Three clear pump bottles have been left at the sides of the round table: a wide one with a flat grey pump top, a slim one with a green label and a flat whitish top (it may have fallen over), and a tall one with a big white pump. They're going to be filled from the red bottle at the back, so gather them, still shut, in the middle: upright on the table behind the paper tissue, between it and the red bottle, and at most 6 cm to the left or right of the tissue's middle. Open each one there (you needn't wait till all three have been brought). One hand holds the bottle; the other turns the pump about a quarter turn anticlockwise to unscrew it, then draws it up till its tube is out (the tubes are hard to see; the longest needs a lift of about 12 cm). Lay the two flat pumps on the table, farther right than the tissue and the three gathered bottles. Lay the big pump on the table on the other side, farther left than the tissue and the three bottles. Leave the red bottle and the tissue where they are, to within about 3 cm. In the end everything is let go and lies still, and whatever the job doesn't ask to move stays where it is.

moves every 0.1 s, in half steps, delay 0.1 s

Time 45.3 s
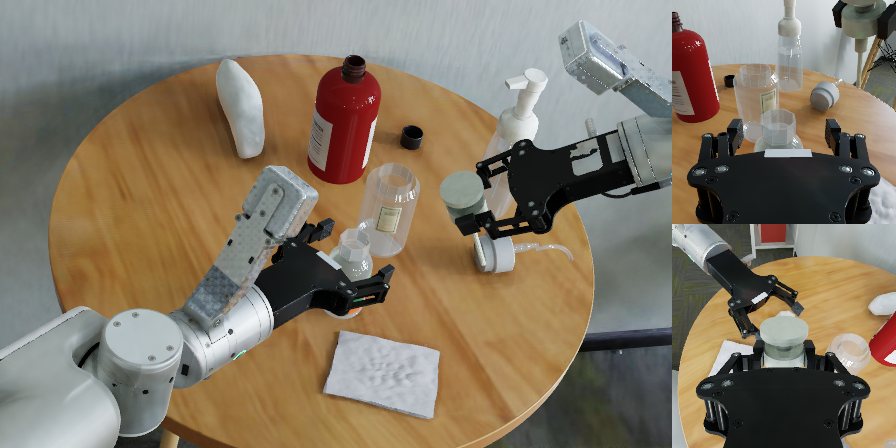C547 R548642389422562504500507400034e640581320 L526655390570525567431500572068e450605280

R542552499506494468490 L494454504498530506500
R540554499506494468490 L492460503498530506500
R538552499506494470490 L487468507498528504500
R536554496508494470490 L488474505498528504500
R534552498508494470490 L492478505500528506500
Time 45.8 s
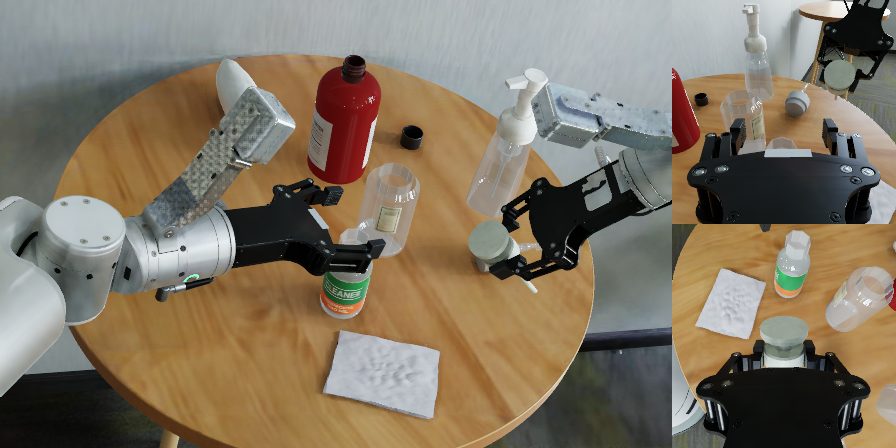C547 R560656389441581506507512401034e640578321 L524647389584530545453500588065e449598288

R530550496508494470490 L494480506500528506500
R522544498508494470490 L496484506500530504500
R516538497508494470490 L496486506500530504500
R504520500505496482490 L497490508500516504500
R500518500507496482490 L499494510
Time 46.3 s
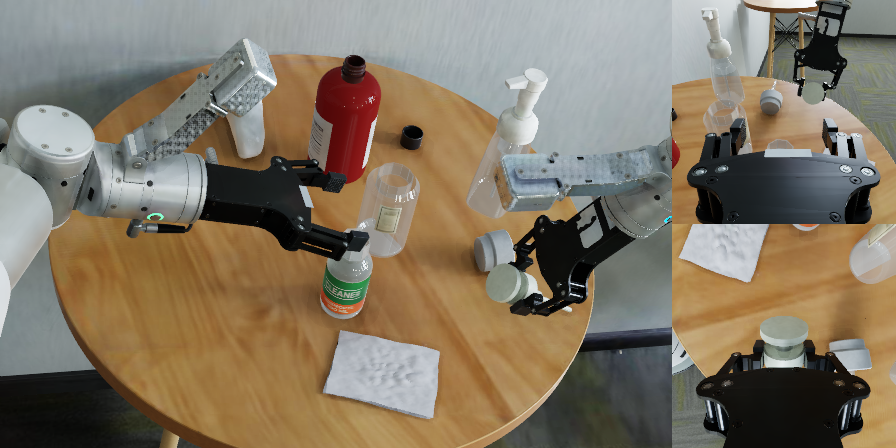C547 R566667388462592509514515402034e637577323 L522643390591534524475499597065e455593299

R504522502510496477490e481506509
R496516498505496484490 L506500498
R492514495505498484490 L508500499
R498516500507498478490 L506500498
R492512497507496484490 L506500498
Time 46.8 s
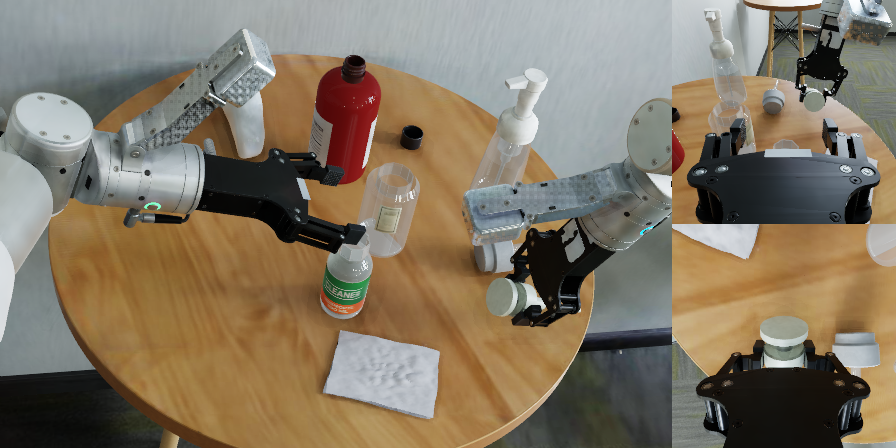C547 R568672388479597515518519403034e633578325 L522643390591534524475499597065e456592300

R494510502505496492490 L506498498
R498512502 L506498498
R498510502 L504500498
R500514500 L504500498
R500518498 L504500498
